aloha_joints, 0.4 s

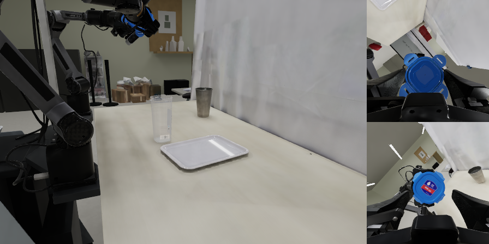R joints 18 61 -56 85 52 -45, 214 -44 433, 31 95 -7, 67 -27 -69, 99. L joints -28 66 -58 -88 42 -47, 225 1 431, 31 -94 -10, 73 17 66, 88. Camera 48 -833 323, 36 88 -29, 93 -38 0
[-0.487, 1.159, -1.010, -1.539, 0.740, -0.825, 0.88, 0.322, 1.067, -0.969, 1.490, 0.916, -0.791, 1.00]

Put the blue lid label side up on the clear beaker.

[-0.487, 1.159, -1.010, -1.539, 0.740, -0.825, 0.83, 0.416, 1.122, -1.003, 1.527, 0.821, -0.827, 1.00]
